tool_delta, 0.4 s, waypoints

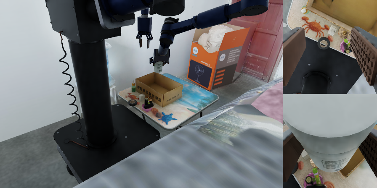R 103 471 1108, -3 67 74, 100 2 2, 51. L 19 410 1263, 0 100 0, 92 0 -39, 44. Camera 786, 0 53 85, 100 0 0

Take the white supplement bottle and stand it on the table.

R506554449499501500492 L536485458500500532501
